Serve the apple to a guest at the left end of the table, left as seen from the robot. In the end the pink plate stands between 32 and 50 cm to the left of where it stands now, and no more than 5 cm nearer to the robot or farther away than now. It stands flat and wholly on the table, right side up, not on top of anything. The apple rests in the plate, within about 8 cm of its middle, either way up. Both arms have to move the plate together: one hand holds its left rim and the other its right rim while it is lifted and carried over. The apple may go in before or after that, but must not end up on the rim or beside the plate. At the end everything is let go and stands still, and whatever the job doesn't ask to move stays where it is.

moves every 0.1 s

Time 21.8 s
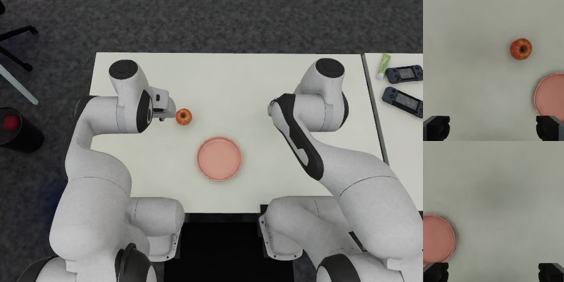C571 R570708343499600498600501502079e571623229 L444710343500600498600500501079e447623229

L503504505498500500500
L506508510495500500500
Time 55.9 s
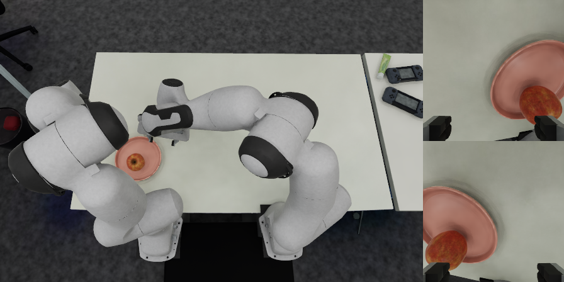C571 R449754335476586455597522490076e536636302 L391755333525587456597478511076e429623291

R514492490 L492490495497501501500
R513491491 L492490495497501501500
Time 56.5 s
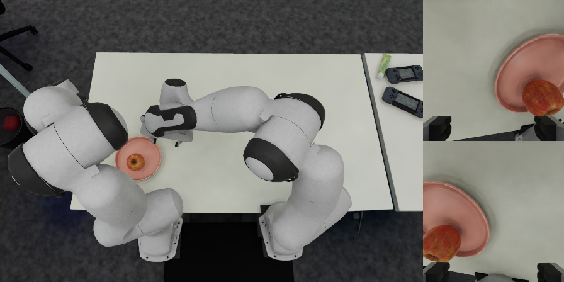C571 R453751333478586455597520490076e539633300 L388753332523586454597479510076e429623290

R498500498 L502498500
R497502500 L502500500
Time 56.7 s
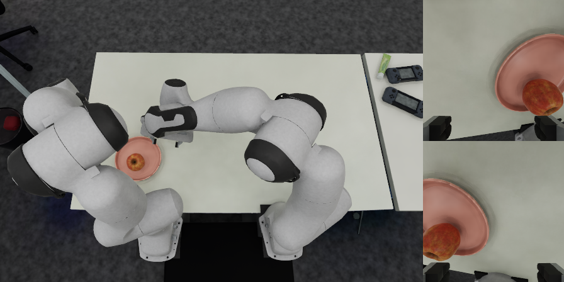C571 R453751332478586454597520491076e539633300 L388752332523586454597479510076e430623290

R497502501 L502501500
R498502502 L502502500
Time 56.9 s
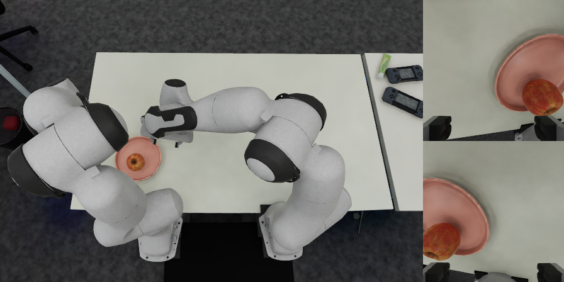C571 R453751332478586454597520491076e539633300 L388752332523586454597480510076e430623290

R498502502 L502502500
R498502502 L501502499
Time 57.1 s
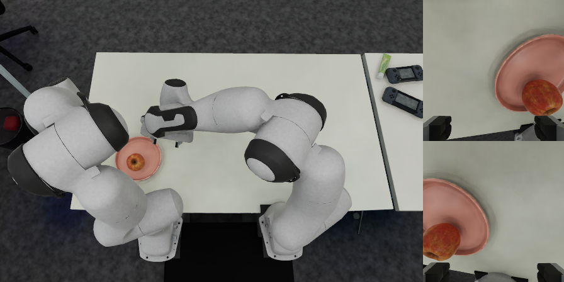C571 R453751332478586454597520491076e539633300 L389752332523586453597480510076e430623290

R497502501 L501502499
R497502501 L500502498
R497502501 L500502499
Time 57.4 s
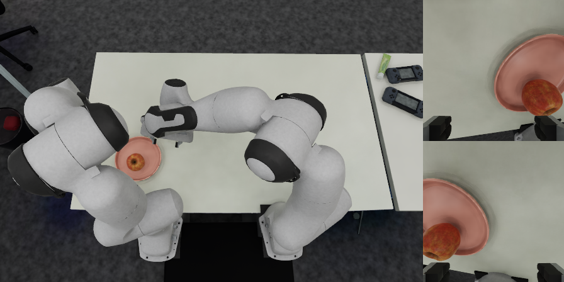C571 R453751332478586454597520491076e539633300 L389753332523585453597480511076e430623290

R497502501
R497502502
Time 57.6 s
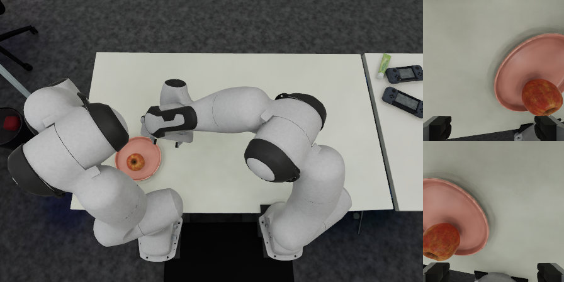C571 R453751332478586454597520491076e539633300 L389753332523585453597480511076e430623290

R497502502
R498501502
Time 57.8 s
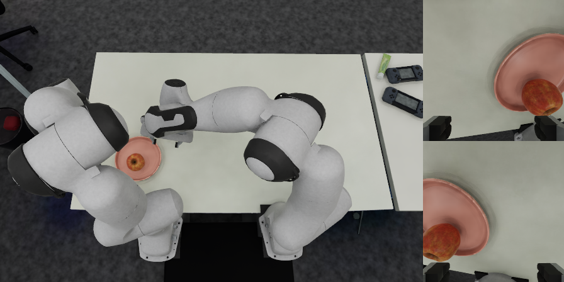C571 R453751332478586454597520490076e539633300 L389753332523585453597480511076e430623290

R498500501
hold
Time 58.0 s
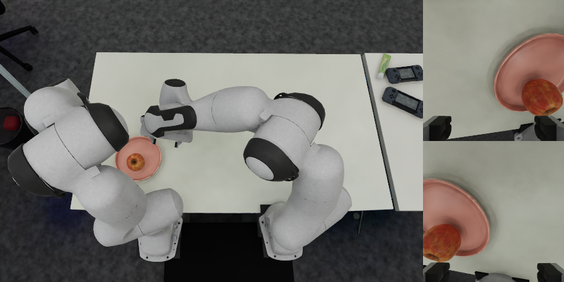C571 R453752333478586454597520490076e539633300 L389753332523585453597480511076e430623290

hold
hold
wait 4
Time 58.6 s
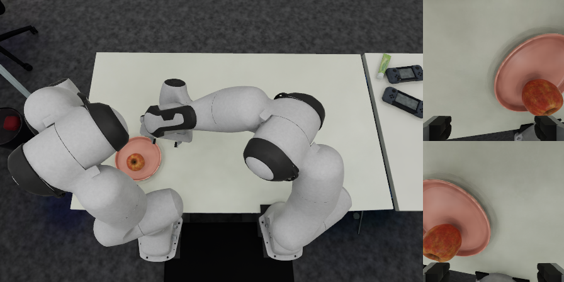C571 R453751333477586454597520490076e539633300 L389753332523585453597480511076e430623290

hold
hold
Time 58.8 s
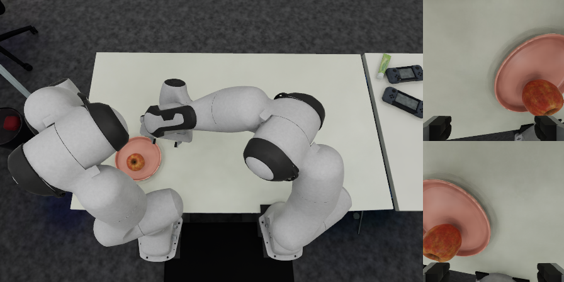C571 R453751333477586454597520490076e539633300 L389753332523585453597480511076e430623290

hold
hold
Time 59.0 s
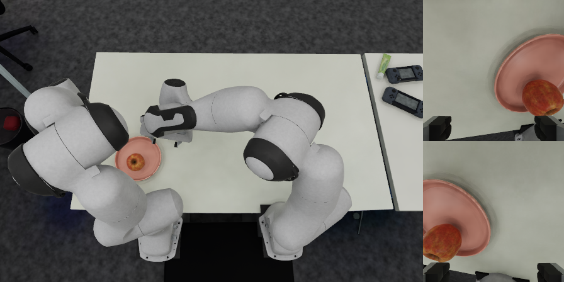C571 R453751333477586454597520490076e539633300 L389753332523585453597480510076e430623290

hold
hold
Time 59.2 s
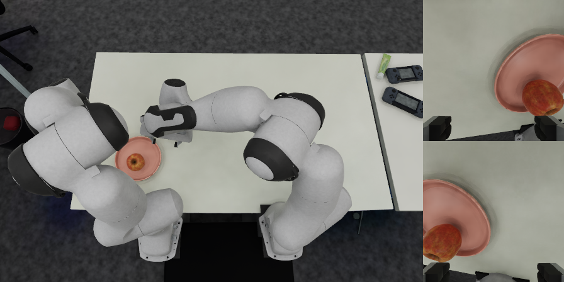C571 R453751333477586454597520490076e539633300 L389753332523585453597480510076e430623290

hold
hold
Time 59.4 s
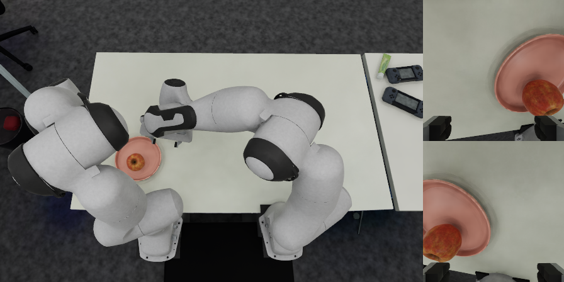C571 R453751333477586454597520490076e539633300 L389753332523585453597480510076e430623290

done
